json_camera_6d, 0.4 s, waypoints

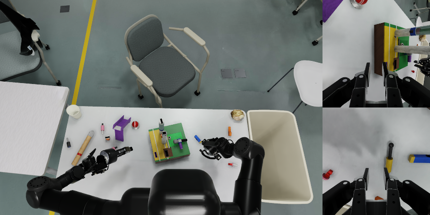R 294 252 1321, 20 26 95, -62 -72 32, 30. L -177 234 1242, 61 -9 79, 69 -43 -58, 24. Camera 1372, 0 -41 -91
{"right": {"position": [0.294, 0.252, 1.321], "rotation": [-0.762, 0.647, -0.013, -0.615, -0.718, 0.325], "gripper": 0.030}, "left": {"position": [-0.177, 0.234, 1.242], "rotation": [-0.388, -0.899, 0.201, 0.693, -0.429, -0.579], "gripper": 0.024}}

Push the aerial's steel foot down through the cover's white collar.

{"right": {"position": [0.275, 0.239, 1.347], "rotation": [-0.757, 0.653, -0.012, -0.621, -0.714, 0.325], "gripper": 0.030}, "left": {"position": [-0.177, 0.234, 1.242], "rotation": [-0.388, -0.899, 0.202, 0.692, -0.429, -0.580], "gripper": 0.024}}
